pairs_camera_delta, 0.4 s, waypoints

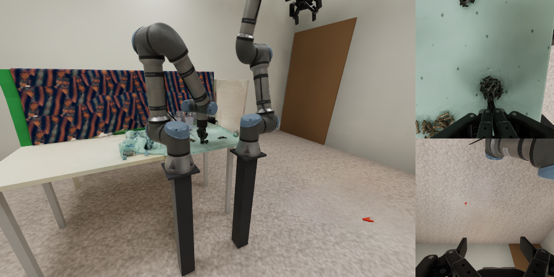R 511 -606 879, 38 73 57, -52 -33 78, 88. L -39 26 1189, 0 94 34, 50 30 -81, 0. Camera 445, 0 -94 -34

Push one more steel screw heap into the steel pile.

R: position x=+0 y=+0 z=+0 rotation rx=+0.0 ry=+0.1 rz=+0.0 | L: position x=+49 y=-9 z=+26 rotation rx=-0.1 ry=+0.0 rz=-0.1 grip=+1
